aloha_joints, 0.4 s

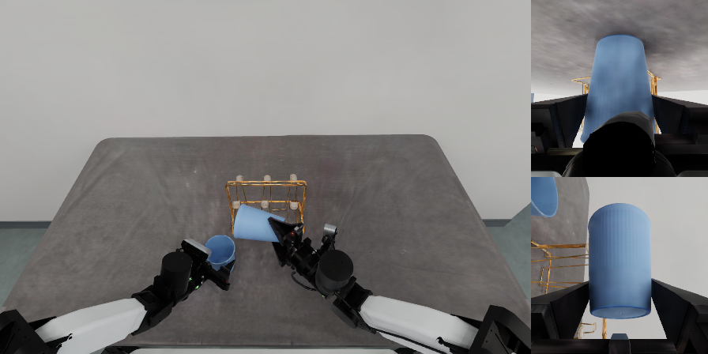R joints 45 77 25 51 4 91, 289 -24 209, 75 66 -1, 3 -1 100, 64. L joints -33 73 17 28 0 0, 286 117 70, 72 -47 -50, 54 84 -1, 74. Camera -49 -24 788, 65 2 -76, 1 -100 -2
[-0.578, 1.269, 0.293, 0.484, -0.001, 0.005, 0.83, 0.786, 1.350, 0.441, 0.893, 0.075, 1.593, 0.72]

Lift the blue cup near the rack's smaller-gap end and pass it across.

[-0.579, 1.279, 0.287, 0.502, 0.004, 0.007, 0.36, 0.785, 1.345, 0.442, 0.897, 0.074, 1.590, 0.27]
